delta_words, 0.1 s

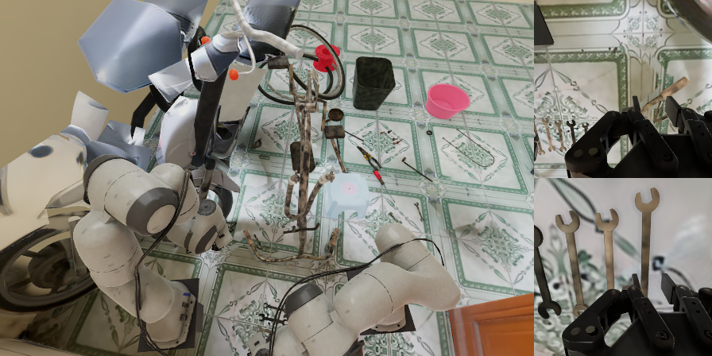R -28 1404 -46, 0 100 -1, -22 -1 -98, 33. L -217 1156 389, 0 100 -1, 20 1 98, 39. Camera 1434, -2 85 53, 100 2 0

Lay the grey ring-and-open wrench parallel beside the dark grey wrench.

R right 15 up 78 away 29 tipnear 2 cw 1 tipright 4 open 1 L right 0 close 1
